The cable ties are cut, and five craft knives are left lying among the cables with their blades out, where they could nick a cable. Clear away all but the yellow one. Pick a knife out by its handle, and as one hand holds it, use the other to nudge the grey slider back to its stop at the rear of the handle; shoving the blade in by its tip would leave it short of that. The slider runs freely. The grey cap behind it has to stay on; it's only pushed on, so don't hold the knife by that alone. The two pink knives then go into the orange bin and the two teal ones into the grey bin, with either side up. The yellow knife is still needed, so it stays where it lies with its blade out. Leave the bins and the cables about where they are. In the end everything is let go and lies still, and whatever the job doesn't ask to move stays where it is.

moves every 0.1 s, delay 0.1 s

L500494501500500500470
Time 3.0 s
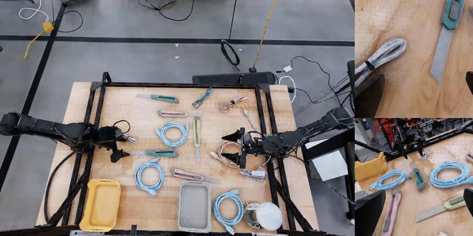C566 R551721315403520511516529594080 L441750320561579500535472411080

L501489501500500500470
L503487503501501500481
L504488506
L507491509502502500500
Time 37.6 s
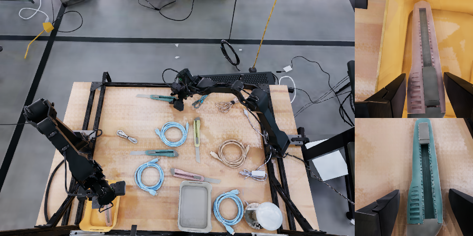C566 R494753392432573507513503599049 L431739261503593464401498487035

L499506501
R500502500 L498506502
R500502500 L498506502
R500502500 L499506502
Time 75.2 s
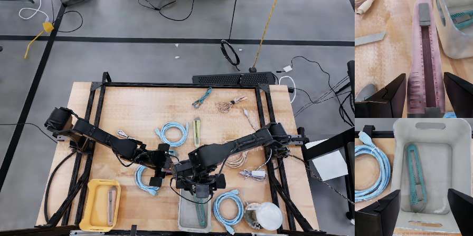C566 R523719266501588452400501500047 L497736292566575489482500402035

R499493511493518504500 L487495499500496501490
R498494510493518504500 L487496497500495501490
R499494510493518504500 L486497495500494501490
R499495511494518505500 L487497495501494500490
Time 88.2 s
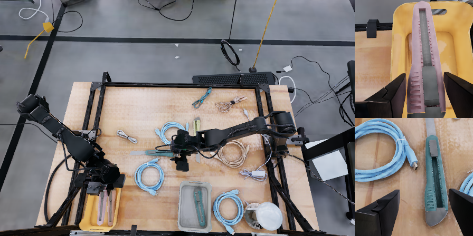C566 R496739311436577498500502600049 L431725264497582443400498502035

R501504505 L494500498501507501490
R501504505500501498500 L493500498501508501490
R501503505 L494500498500507500490
R501503504500501499500 L495500499500506500490
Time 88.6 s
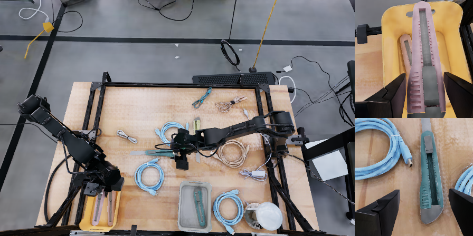C566 R497740313438578499502502600049 L429724263491582444401497512035

R500502501 L497500499500504501490
R500502502500501499500 L497500499500503501490
R500501502 L496500499500503500490
R501502503500501499500 L496500499501504500490
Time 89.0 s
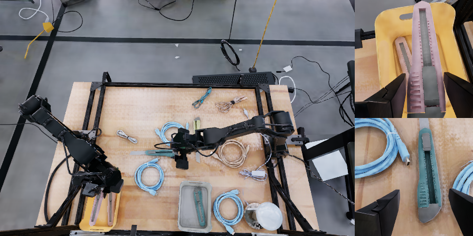C566 R497741314438579500502502600049 L427724263487582444402497517035

R501502503 L497500499501504500490
R500502503 L497500499500504500490
R500502502500501499500 L497499499500504500490
R500502502 L497500500500504501490
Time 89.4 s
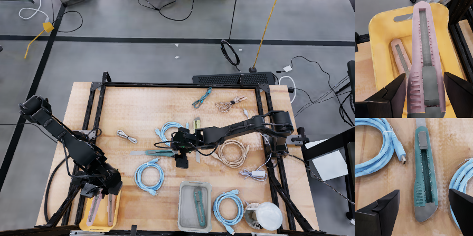C566 R497742315439579501503502600049 L426724262485582446403497523035

R501502502 L496500499500504501490
R500502502500501499500 L497501499500504500490
R501502501 L497500499500503500490
R500501501 L497500499500504500490
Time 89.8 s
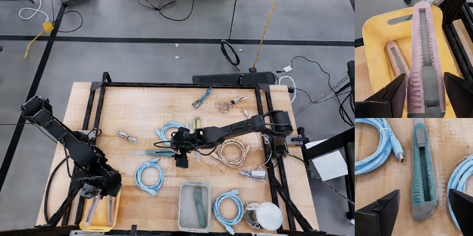C566 R497743316440580501504502600049 L425724262481582446404496528035

R500501501 L497500499500504500490
R500501502 L497500500500504500490
R501501501
hold
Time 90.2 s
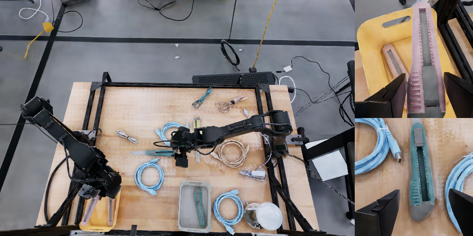C566 R497743317440580502505502600049 L424724261478582447406496533035

hold
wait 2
R498504499 L500506499503500500490
R496507499500500499500 L500512500505500498490
R495510499 L500515500505500498490
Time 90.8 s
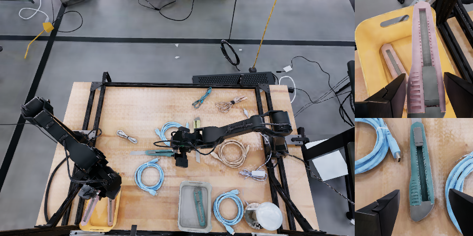C566 R497744317441580502505501600049 L424725261478583449406496534035

R495510498 L500516501506500498490
R496509498 L501515501505500498490
R496507499 L500513501505500498490
R496506500500501500500 L500512501505500499490
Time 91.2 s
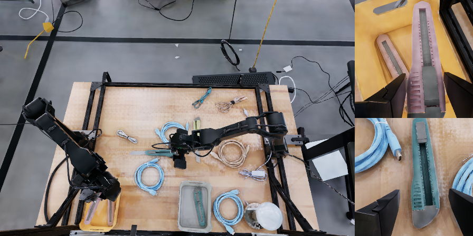C566 R496748316441581501504502600049 L424731261481587456406496534035

R497506499 L500510501504500499490
R497505500 L500509501
R498505500 L500509500
R498504500 L500509500501500500490
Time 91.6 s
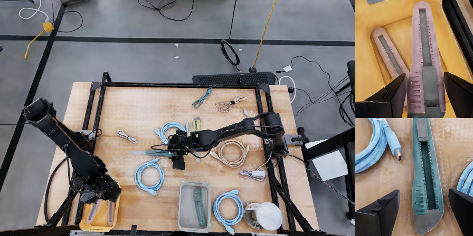C566 R494750315441581502505502600049 L424735262481589459406496534035

R499505500 L500508500
R499505500 L500506500502500500490
R498504499 L500506501
R499504500 L500506501
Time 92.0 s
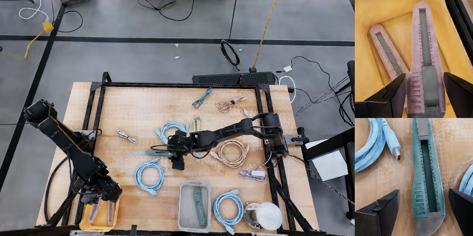C566 R494752315441581502505502600049 L424737261481590461406496534035

R499503500 L500505501
R499503500 L500504500
R499502501 L500504500
R499503500 L500504501501500499490
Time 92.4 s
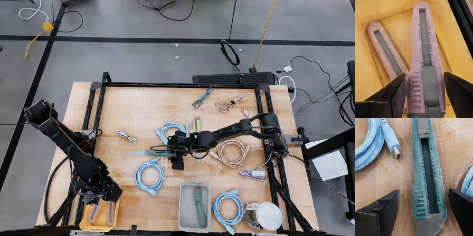C566 R494753315441581502505502600049 L424739262481590461406495534035

R499503500 L500504500
R499502500 L500504500
R499502500 L499504501
R499502500 L500503501
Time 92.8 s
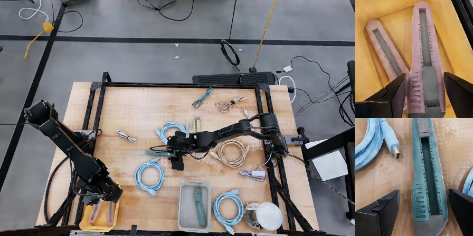C566 R493754315441581502505502600049 L424741262482591462406496534035

L500502500
R500502500 L500503501
L500504501
R500502501 L500504500
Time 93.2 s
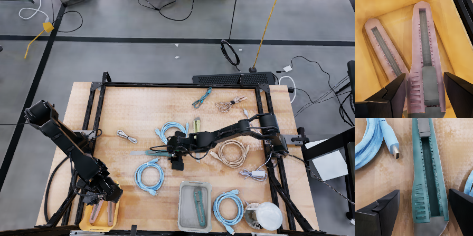C566 R493754315441581502505502600049 L424741262482591462406496534035

R500503500 L500504500
R500502500 L500502500
hold
hold
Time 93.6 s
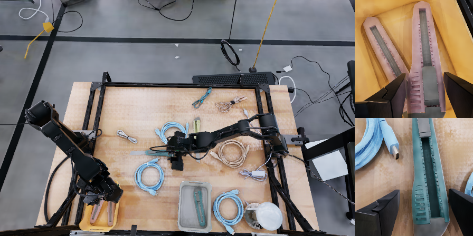C566 R493754315441581502505502600049 L424743262482591462406496534035

hold
hold
R500501500501501500460 L500500500501500500514
R500501500500501500460 L499501501501500500514
R501501500500500500463 L500500500500500500512
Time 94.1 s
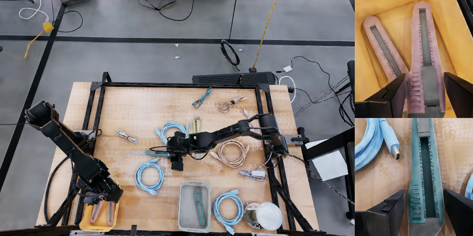C566 R493754315441581502506501600037 L424743262482591462406496534040

R501501501500500500466
R500501500500500500466
R501501500500500500466
hold
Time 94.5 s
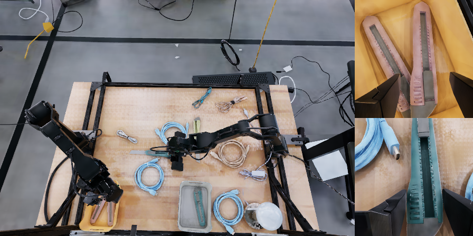C566 R493754315441580502506502600035 L424743262482591462406496534047

R500495501 L500494500
R500489500 L499488500
R500484499 L500484500
R500484499 L500486500
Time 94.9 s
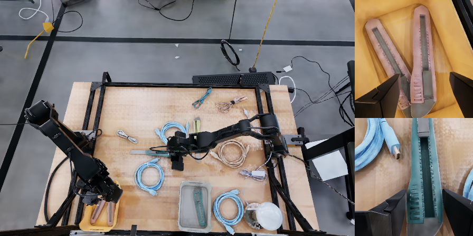C566 R493753315441581502506501600035 L424740262482591462406496534047

R500485498 L501485500
R499483496 L501485500
R499484496 L501485500
R500485495 L502486501
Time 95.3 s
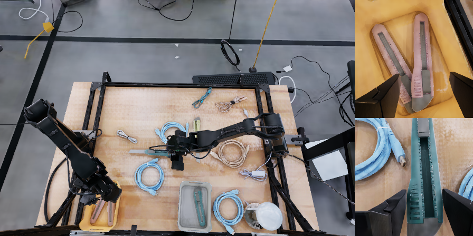C566 R493747314441581502506501600035 L424734262482591462406496534047

R500485494 L503487502
R500487493 L506487502
R499488493 L507488502
R499492496 L505491501
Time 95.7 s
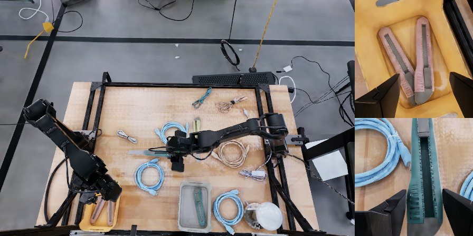C566 R493742312441581502506501600035 L426729262482591462406496534047

R499496498 L503495501
L502498501
L501498501
R500498500 L502497501
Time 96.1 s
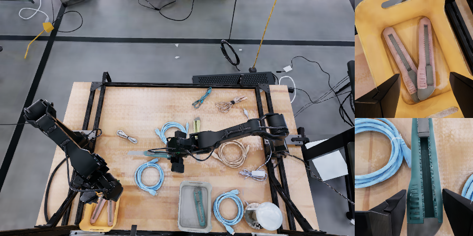C566 R493741311441581502506501600035 L427727262482591462406496534047

L502497500
R500498501 L502498500
L501498500
R499498501 L501498501
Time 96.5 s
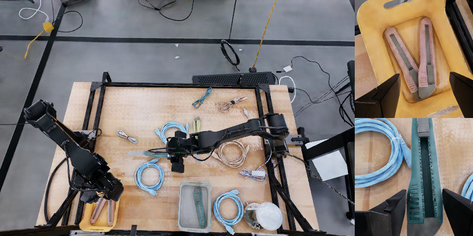C566 R493741311441581503506501600035 L428726263482591462406496534047

hold
hold
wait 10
R501498495500497499490 L505499500499492498500
R501494489500493500490 L509498501497485496500
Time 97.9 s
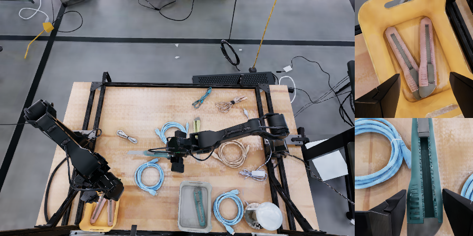C566 R493740311441581502506501600035 L428725263483591462406496533047

R500492487500492500490 L512498501496481496500
R501492487501492500490 L513498501496481496500
R501491488501492500490 L512497502496481495500
R501492487500492500490 L512497502496480495500
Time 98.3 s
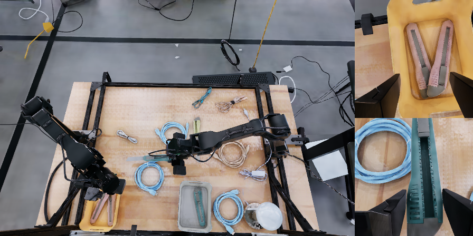C566 R494737306441581497495501600035 L433725264499589455400503509047

R501492487500492500490 L512497502496481495500
R501491488500492501490 L512496502496481495500
R501493487501492501490 L512498502496481495500
R501492488501492500490 L512497502496481495500
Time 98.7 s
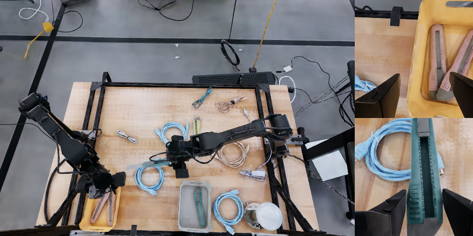C566 R494734301442581490484501599035 L437724265518587454402511482047

R501492487500492500490 L512497502496481496500
R501492487500492500490 L512497502496481496500
R501492487500492500490 L513497503496480495500
R501492487501492500490 L513497503496481495500
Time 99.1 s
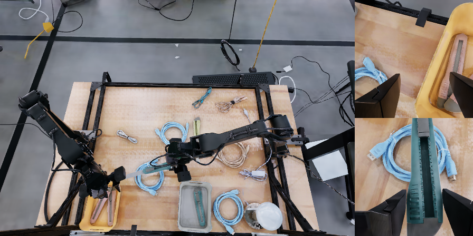C566 R494731296443581484473501596035 L441723266536583457411516457047

R501493488501492500490 L512497503496481495500
R501492487500492500490 L512497503495481495500
R501492487500492500490 L511497502495481495500
R501493487500492500490 L512497503496480495500
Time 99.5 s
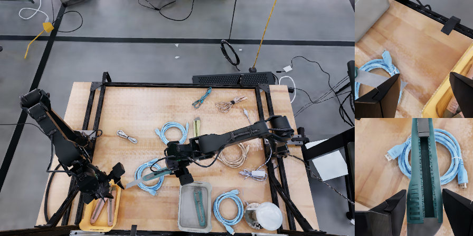C566 R494728291446581478463501593035 L445722267553577465427520434047

R501495489501493500490 L512497503496481496500
R501495492501494501490 L512497503496481496500
R501498496 L512497503496481495500
R500499498 L512496503496481495500
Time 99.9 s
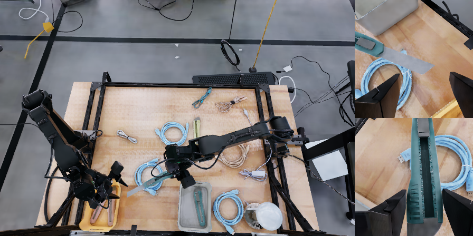C566 R495726287448581473454500589035 L450721268566571477448521417047

L512497503496481495500
L512496502495480495500
L511497503496480495500
L511497503496481495500
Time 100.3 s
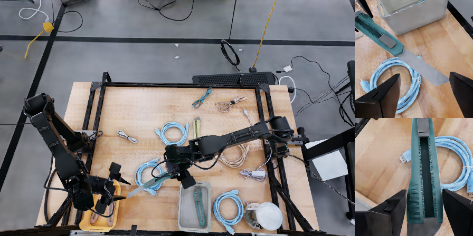C566 R495726287448581473454500589035 L454720268576565493474520405047

L511497503496482496500
L510497502496483496500
L507497502497488497500
L506498502498489497500
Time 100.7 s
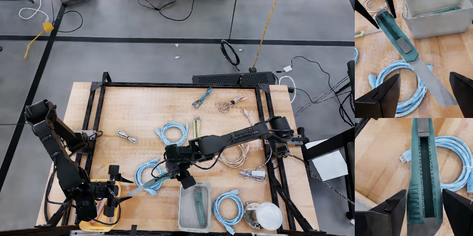C566 R495726287448581473454500589035 L458719269580560509499516401047

L507498501498489497500
L507498501497488497500
L504499501498493498500
L504499502498493498500
